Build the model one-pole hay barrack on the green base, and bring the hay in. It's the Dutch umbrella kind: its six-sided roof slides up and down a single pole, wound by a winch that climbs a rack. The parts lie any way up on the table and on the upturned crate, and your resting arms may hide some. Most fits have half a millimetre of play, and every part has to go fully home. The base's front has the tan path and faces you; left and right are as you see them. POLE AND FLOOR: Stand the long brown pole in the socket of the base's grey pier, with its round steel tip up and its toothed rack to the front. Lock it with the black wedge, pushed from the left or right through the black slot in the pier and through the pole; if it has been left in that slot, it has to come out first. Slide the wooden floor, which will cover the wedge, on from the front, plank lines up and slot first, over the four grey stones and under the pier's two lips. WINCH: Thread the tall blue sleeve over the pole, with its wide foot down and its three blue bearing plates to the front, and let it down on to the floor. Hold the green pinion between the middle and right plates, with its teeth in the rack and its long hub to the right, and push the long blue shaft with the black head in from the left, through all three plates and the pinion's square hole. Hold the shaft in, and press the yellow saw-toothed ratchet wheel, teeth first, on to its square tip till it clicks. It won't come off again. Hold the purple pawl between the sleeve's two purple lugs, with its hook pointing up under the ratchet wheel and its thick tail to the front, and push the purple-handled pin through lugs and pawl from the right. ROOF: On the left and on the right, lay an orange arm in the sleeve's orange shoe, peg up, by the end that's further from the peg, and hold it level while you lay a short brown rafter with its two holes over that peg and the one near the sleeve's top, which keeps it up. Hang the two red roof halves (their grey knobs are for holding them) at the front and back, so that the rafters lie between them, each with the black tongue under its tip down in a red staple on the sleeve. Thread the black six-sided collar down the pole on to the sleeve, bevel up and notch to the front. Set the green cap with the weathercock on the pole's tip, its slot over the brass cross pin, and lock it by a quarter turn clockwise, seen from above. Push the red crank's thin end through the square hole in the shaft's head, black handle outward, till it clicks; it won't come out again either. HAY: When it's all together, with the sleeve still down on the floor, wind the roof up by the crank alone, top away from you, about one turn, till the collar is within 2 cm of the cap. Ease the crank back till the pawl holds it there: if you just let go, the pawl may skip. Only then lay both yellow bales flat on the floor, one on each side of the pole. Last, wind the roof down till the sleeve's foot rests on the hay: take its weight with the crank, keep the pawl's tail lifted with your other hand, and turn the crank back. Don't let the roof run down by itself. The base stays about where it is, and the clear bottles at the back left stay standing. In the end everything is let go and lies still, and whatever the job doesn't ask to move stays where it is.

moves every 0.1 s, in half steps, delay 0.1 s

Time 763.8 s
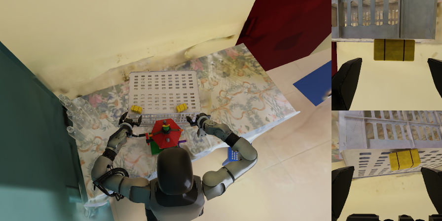C564 R536738359468567567406485471076e581696296 L456743362523541588403501525076e432710279

R490482532522502496500 L499492504e500484506
R487482527519500500500 L499496504
R483484522519498500500
R480486523519498500500 L497494503
R481484521519498500500 L499490504
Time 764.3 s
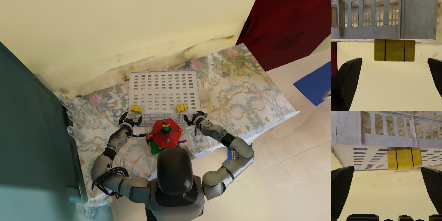C564 R533740363470561573406491468076e580699298 L457743362523541588403501525076e432709280

R481484521518496502500 L499490504
R483482520518498502500 L498490506
R483482520516498501500 L498490506
R484480518515498500500 L498492506
R488480517512500502500 L499492504
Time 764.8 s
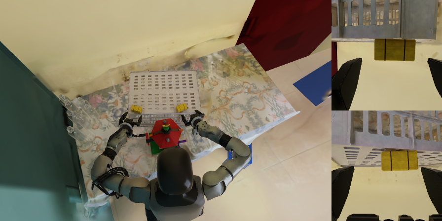C564 R530741364468556576407494465076e578702299 L457743362523541588403501525076e432709280

R491480516512500502500 L499492504
R488480513511498504500 L499492504
R486480512511498504500 L497492503
R484480512511498504500 L497492503
R484480512511498504500 L499492504
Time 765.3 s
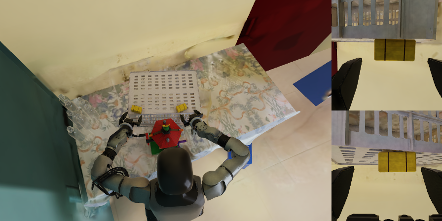C564 R528742364467554578407496464076e578703300 L456743362523541588403501525076e432708280

R486482512512498502500 L499492504
R486482512512498502500 L499492504e501488504
R486480512511496504500 L499492504e501488504
R486480512511498504500 L497494503
R484480512511498504500
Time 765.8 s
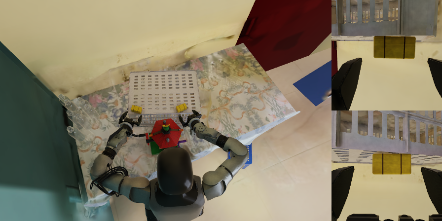C564 R527743365466551579408497462076e577705300 L457743362523541588403501525076e432707280

R486480512510498503500 L497494503
R492478512510498503500 L497492503
R494478513508500502500 L497492503
R494476513508500502500 L497492503
R494476513507500504500 L499492504
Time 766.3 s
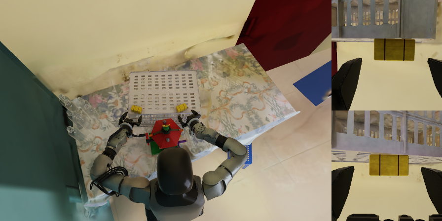C564 R526744365466551579408498461076e576705300 L456743362523541588403501525076e432707280

R492476512507500504500 L499492504
R494476513507500504500 L499492504
R493476510507500504500 L499492504
R493476510508500502500 L499492504
R493476510508500502500 L499494504
R493476510507500504500 L499496502
R492474512507500504500
R492474512507500504500
R492476512507500504500
R488474519507500504500 L501502509
R485474529507500504500 L503506516
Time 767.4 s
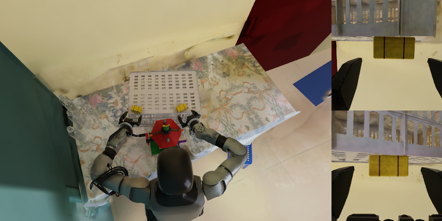C564 R525744365465551579408498461076e576706301 L457742363523540589403501525076e432708281

R484474533507500504500 L502508520
R484476531507500504500 L499510516499498504500
R485476529507500504500 L502510515
R488474524508500502500 L501508511
R490474524508500502500 L499508510
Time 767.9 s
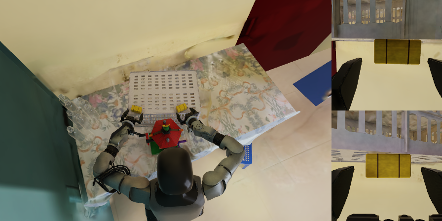C564 R524744369465550579408497461076e573706303 L458744366523540589403501525076e434709283

R488474524508498502500 L501506511
R486474525507498504500 L503506511499498502500
R486474525507500504500 L501506509
R487474523508500502500 L501506509
R487474523508500502500 L501504509
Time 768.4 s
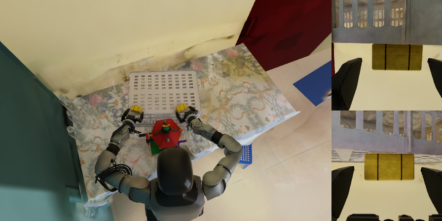C564 R522744371465550579408497461076e572707304 L458745368522541589403501523076e435711285

R487474521508498502500 L503504509
R487474521507498504500 L503504509
R490472518508500502500 L502504507e503492509
R490472520508500502500 L500504506e503490509
R488474519508500502500 L503506505
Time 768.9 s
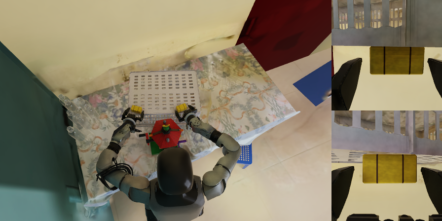C564 R522745373465550579408497461076e570707305 L459745370521540589403500523076e436711287

R487476521507500504500 L500510506
R487476521507500504500 L504506508
R489476522510500503500 L503502509
R487474521510498503500 L503502509
R488472519510498503500 L504500508
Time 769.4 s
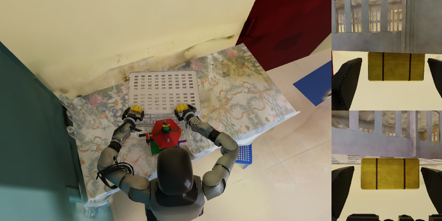C564 R521746375465550579408497461076e568708306 L459746372521541589403500523076e437711288

R489470515507500504500 L501500504
R491470514507500504500 L501500503
R490470514507500504500
R490470514507500504500 L504500501
R490470512507500504500 L504500501
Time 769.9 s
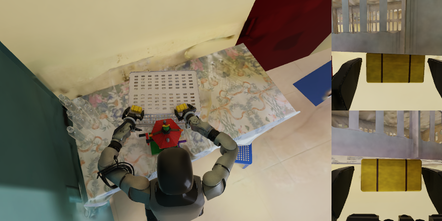C564 R521746375465550579408498461076e568708306 L458747372521541589403500523076e437711289

R490470512507500504500 L504500501
R488470511507500504500 L504500501
R488470511507498504500 L504500501
R488470511507498504500 L504500501
R488470511507498504500
R490470512507500504500
R490470512507500504500
R490470512507500504500
R488470511507500504460 L502500501500500500460
R490470512507500504460 L502500501500500500460
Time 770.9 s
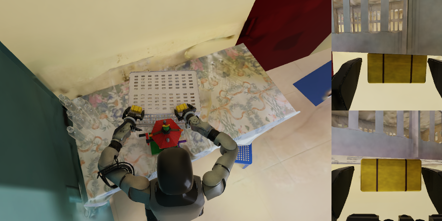C564 R521745375465549579408498460063e568708306 L459747372521541589403500523062e437711289

R491476510507500504460 L500500500500500500460
R491478508505500504460 L498500499500500500460
R493478508505500504460 L498500499500500500460
R493478508505500504460 L498500499500498500460
R493478508505500504490
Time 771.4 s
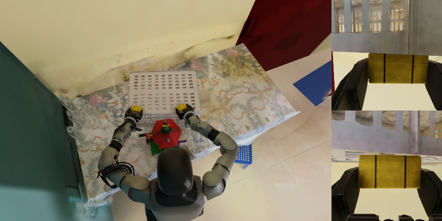C564 R520745375465549580408498461056e568708307 L459747372521541589403500523056e437711289

R493478508505500504490
R493478508505500504490
R493478508505500504490
R494482506505500504490
R494488505
R497492503
R497494501
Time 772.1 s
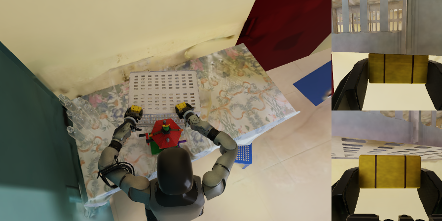C564 R520743376464547580408497460056e568707307 L459747372520541589403500523056e437711289

R497494501
R499494502
R499494502
R499496502
R499496502
R499496504
R499496502
R501496503
R499496502
R501484503 L500488500
R501472503 L500476500
R502466501 L502468501
R501470498 L505466504
R511478497498496499490 L494472498501504498490
